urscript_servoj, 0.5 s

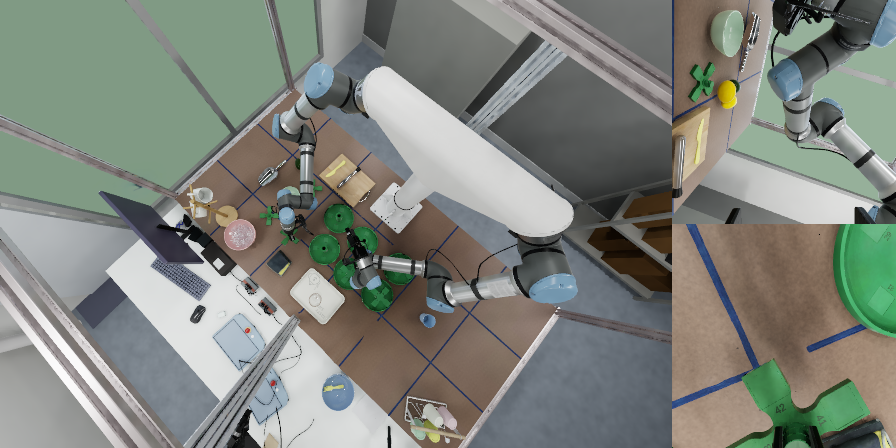R joints 53 -69 90 -69 114 255, 620 -382 117, 25 4 -97, 38 92 13, 24. L joints -36 -153 -49 -219 -137 -139, 374 -121 341, -41 -91 -8, 25 -20 95, 88. Camera 554 -51 1503, -13 -12 -98, -67 74 0
servoj([0.9306, -1.1963, 1.5721, -1.2011, 1.9938, 4.4521]) # right
rq_move(184) # right
servoj([-0.6295, -2.6741, -0.8491, -3.8293, -2.3835, -2.4261]) # left
rq_move(0) # left

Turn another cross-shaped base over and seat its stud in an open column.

servoj([0.7223, -1.4261, 1.8748, -0.8190, 1.6800, 3.4127]) # right
rq_move(255) # right
